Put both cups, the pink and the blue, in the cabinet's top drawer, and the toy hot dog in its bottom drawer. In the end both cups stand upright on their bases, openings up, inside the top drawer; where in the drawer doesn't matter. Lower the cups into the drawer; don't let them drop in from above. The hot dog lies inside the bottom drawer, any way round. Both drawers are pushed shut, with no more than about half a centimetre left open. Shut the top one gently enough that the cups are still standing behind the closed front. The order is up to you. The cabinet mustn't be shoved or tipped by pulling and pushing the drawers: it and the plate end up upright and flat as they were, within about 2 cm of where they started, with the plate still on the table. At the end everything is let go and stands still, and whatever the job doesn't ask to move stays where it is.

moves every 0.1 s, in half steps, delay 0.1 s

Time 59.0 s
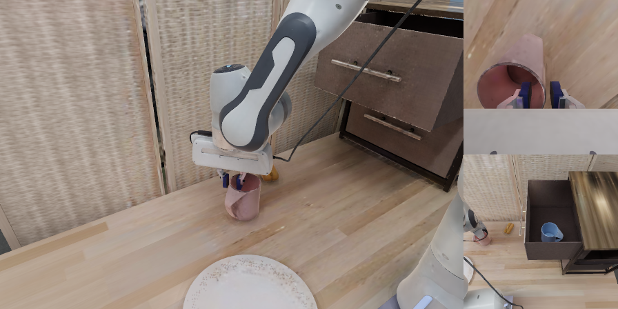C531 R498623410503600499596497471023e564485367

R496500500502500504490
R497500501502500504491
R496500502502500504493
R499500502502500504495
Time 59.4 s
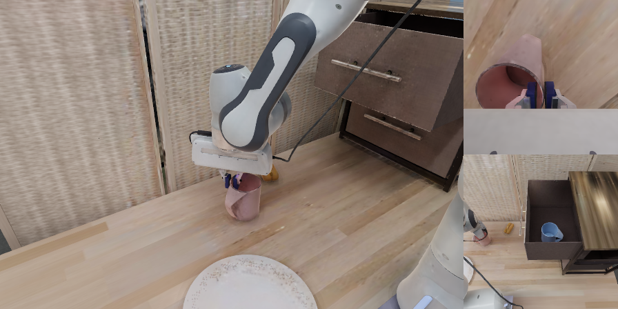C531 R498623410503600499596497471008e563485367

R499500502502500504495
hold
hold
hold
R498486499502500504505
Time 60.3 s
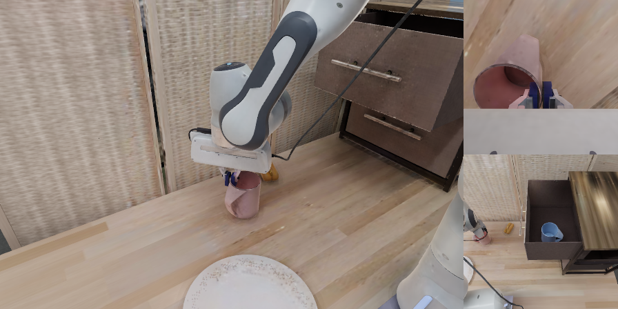C531 R497621412501600500596499472004e565484365

R565342520497458501500
R580336523497448501500
R586340520496444500500
R588346516496442500500
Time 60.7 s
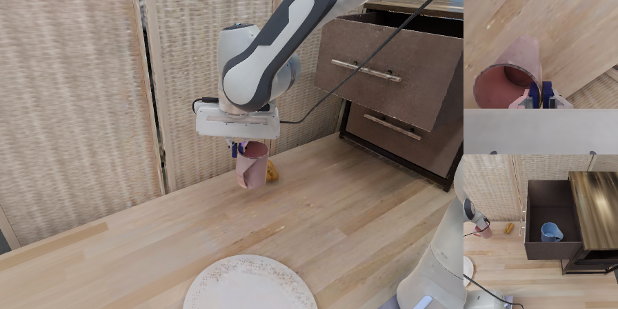C531 R503601418501600501600499490004e575477355

R585350514497442501500
R584352516497442501500
R580352518496442502500
R577352519495442501500
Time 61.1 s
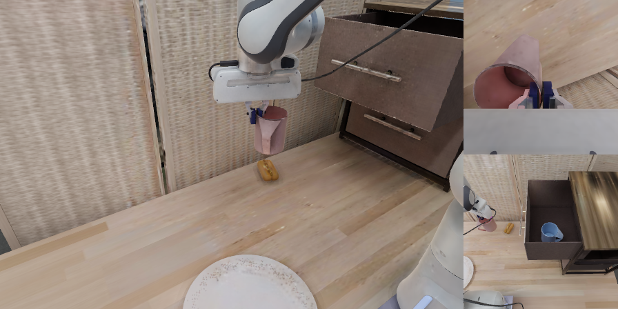C531 R514580422502600502598497518004e586473343

R573352523495440501500
R570352524495440504500
R569352525495440504500
R569354525496440502500
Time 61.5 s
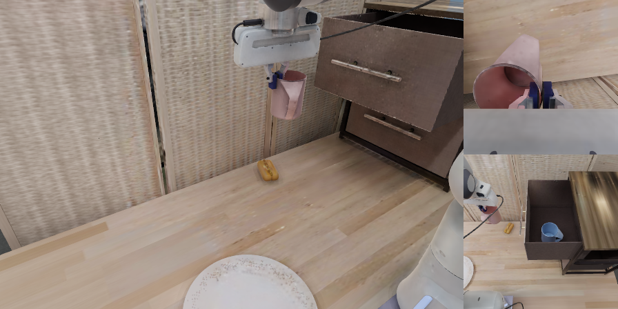C531 R524559427502600502590497544004e594472335

R568354527496440502500
R567354529497440501500
R567354531498438499500
R569356532498438499500
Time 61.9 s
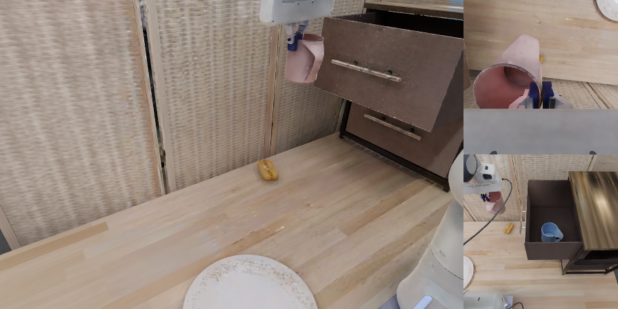C531 R534538432500600502574499567004e599472331

R570360535497438498500
R573370537497438498500
R576380541497440498500
R583398548498440499500
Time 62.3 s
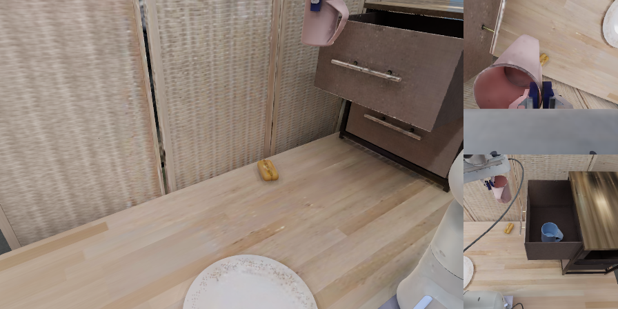C531 R546518437500600502553498585004e601472331

R587412553497440498500
R587434553497444498500
R583450552497448498500
R573464546497454498500
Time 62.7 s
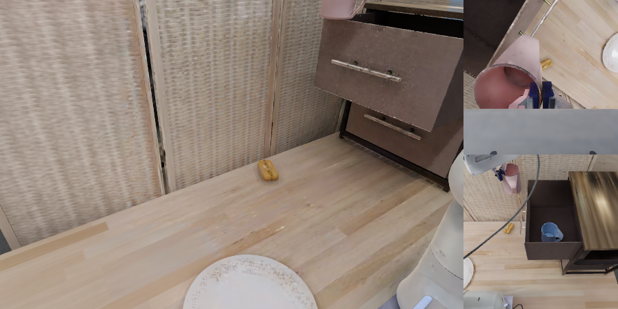C531 R560506444500600502530498595004e602472334

R574474544497456498500
R575480546497458498500
R580484546498458499500
R558488532497468501500
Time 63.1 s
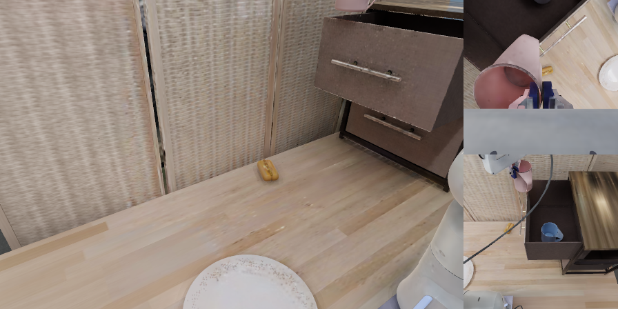C531 R572504450500600502511498599004e602472337

R558490532497468501500
R561492535497466501500
R571492538497464501500
R559492533497470501500
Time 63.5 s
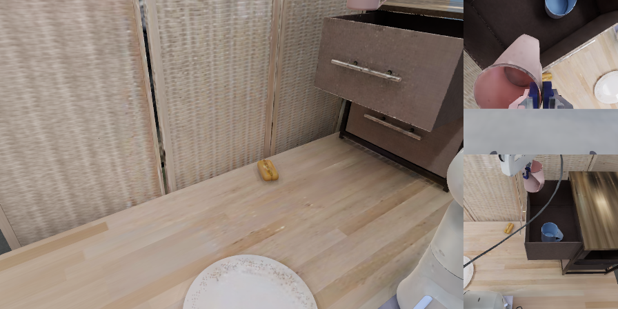C531 R582503456500600502498498600004e602472340

R554492530497472501500
R544492527497474501500
R538492526499474502500
R533492522498478503500
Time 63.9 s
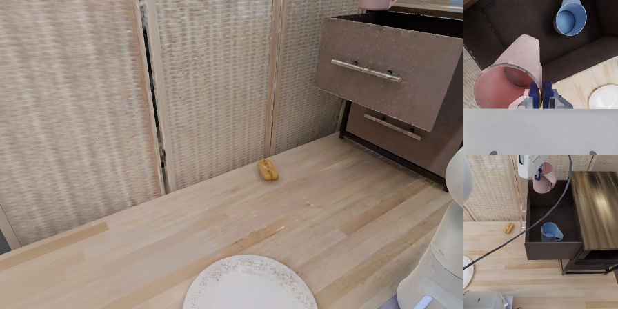C531 R592504460501600502487499599004e601472343

R528492519498480503500
R520490517498482503500
R512490512498486503500
R508490510499486506500
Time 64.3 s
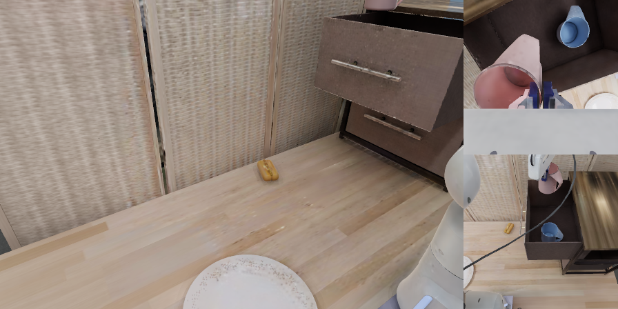C531 R597504462502600502481499598004e600473346

R508490510499486506500
R510492511499486506500
R510492511499486506500
R506492509498488508500
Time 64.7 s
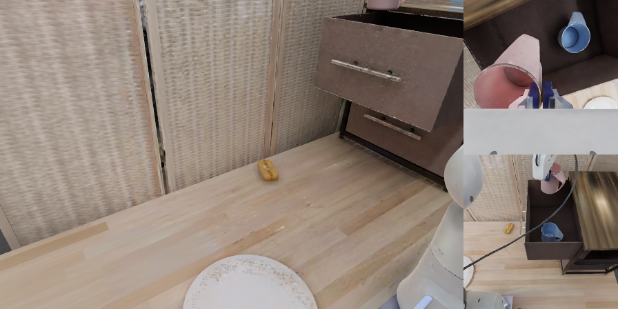C531 R599504464503600502478499598004e600473347

R500492507498490508500
R497492505498490508500
R493492503499492506500
R492492502499492506500
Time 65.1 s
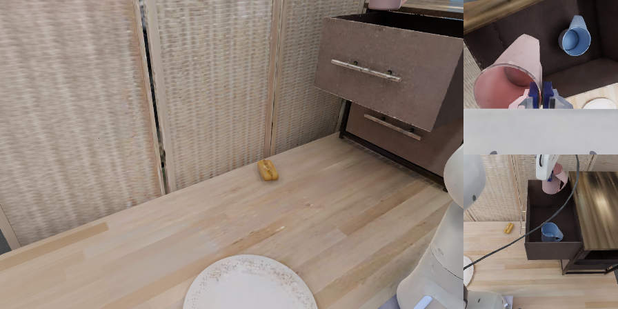C531 R601504465503600501477499597004e600473348

R493490500499492506500
R493490500499492506500
R493490500499492506500
R493492500499492506500
R493492500499492506500
R495492501499494506500
R495494501499494506500
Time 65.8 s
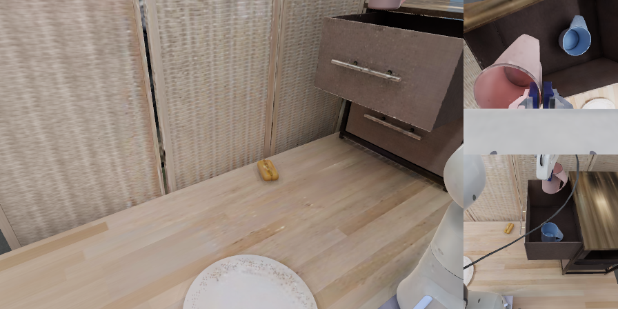C531 R600504465502600501475499597004e600473348

R495494501499496506500
R495496501500496504500
R495496501500496504500
R493496500500496504500
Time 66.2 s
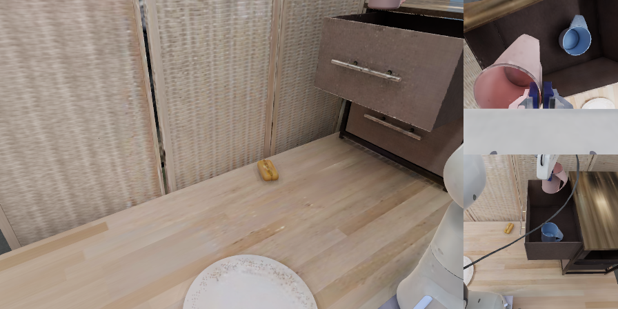C531 R600504465502600501475499597004e600473348

R493496500500496504500
R493496500500496504500
R495496501500496504500
R493496500500496504500
R496496500
R496496500
R496496500
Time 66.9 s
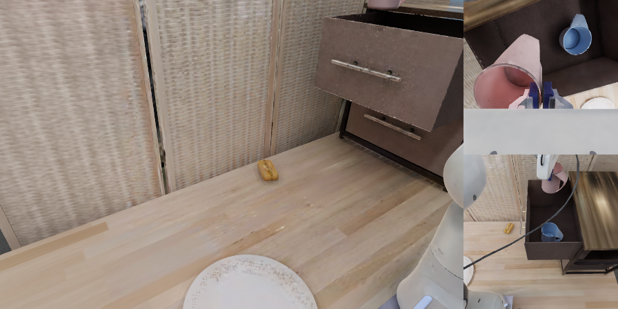C531 R600503465501600501475499597004e600473348

R496512500
R497526501
R497558501
R497584501
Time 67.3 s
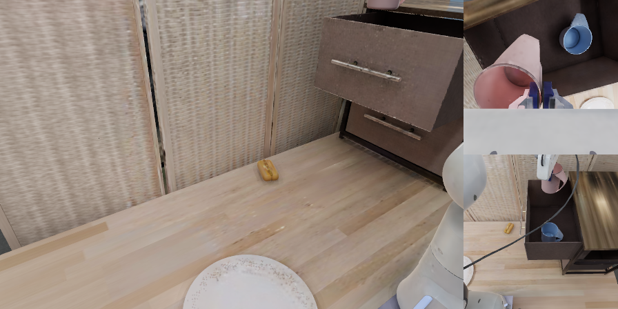C531 R600504465500600501474499597004e599473348

R497598501
R498606496
R498606492
R496606488
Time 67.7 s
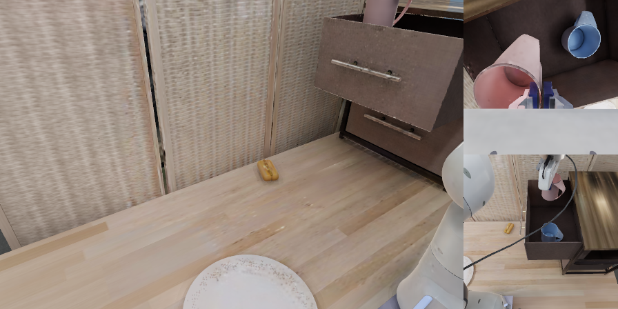C531 R600518466500600499474501597004e600473348

R495580485
R496578484
R496580484506498501500
R498590485506498501500
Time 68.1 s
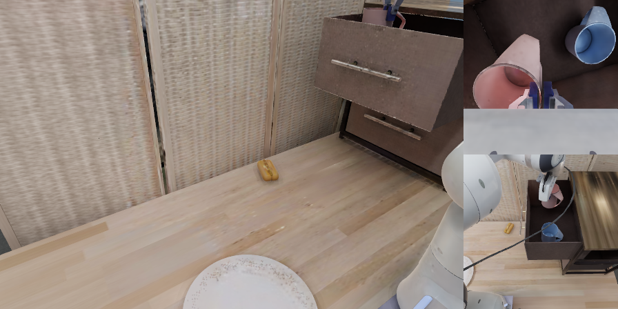C531 R600531467500600498474502597004e600473348

R498574485
R498578485
R497574486
R498574487
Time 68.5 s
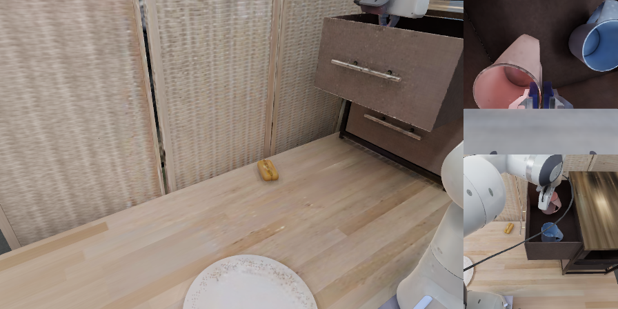C531 R600542466500600498474501597004e600473348

R497570489
R498550492
R497542493
R499536495
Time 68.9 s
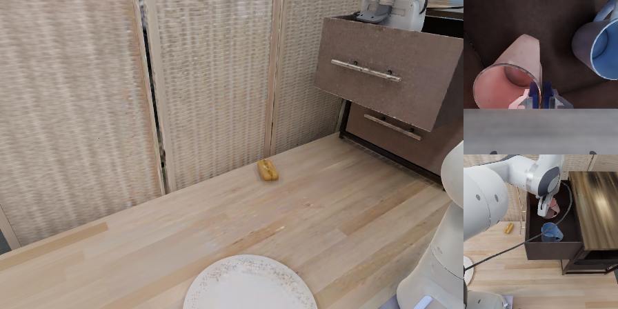C531 R600551465500600499474501597004e600473348

R499534495
R499532495
R500530496
R499528497
